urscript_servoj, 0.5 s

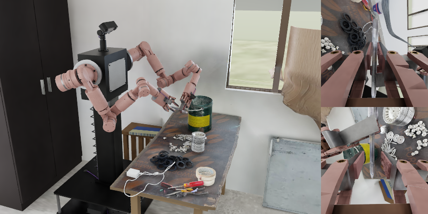R joints -67 114 88 -112 17 92 57, 409 35 271, 39 67 -64, -32 -55 -77, 32. L joints -133 -99 100 -80 -59 86 -25, 456 22 268, -8 -84 -54, -29 -50 82, 10. Camera 939 -1676 929, -32 88 -34, 94 34 0
servoj([-1.1707, 1.9908, 1.5399, -1.9515, 0.2961, 1.6139, 0.9928]) # right
rq_move(155) # right
servoj([-2.3143, -1.7203, 1.7508, -1.4006, -1.0304, 1.5006, -0.4286]) # left
rq_move(222) # left

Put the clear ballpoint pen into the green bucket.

servoj([-1.1527, 1.9656, 1.5915, -2.0566, 0.3414, 1.7565, 0.9967]) # right
rq_move(152) # right
servoj([-2.3178, -1.7069, 1.7438, -1.4120, -1.0438, 1.5155, -0.4285]) # left
rq_move(255) # left
